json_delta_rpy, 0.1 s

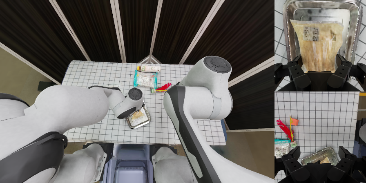R 327 -254 300, 0 -2 -100, -100 0 0, 85. L 317 -26 55, -2 1 -100, 45 -89 -2, 73. Camera 141 -39 854, 39 1 -92, 4 -100 1

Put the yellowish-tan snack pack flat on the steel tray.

{"left": {"rotation": {"roll": -0.1, "pitch": -0.1, "yaw": 0.1}}}
